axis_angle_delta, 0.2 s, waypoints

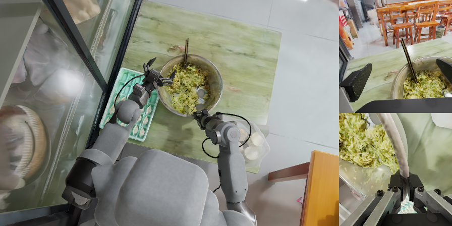R 409 12 107, 27 51 -82, -76 -41 -50, 10. L 539 208 238, 95 -14 -28, -15 -99 -1, 100. Camera 45 3 1438, 24 8 -97, 39 -92 2

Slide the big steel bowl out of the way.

right position: 5.6 0.9 0.4; rotation: 0.17 -0.75 -0.64 1.1; gripper: 0.0
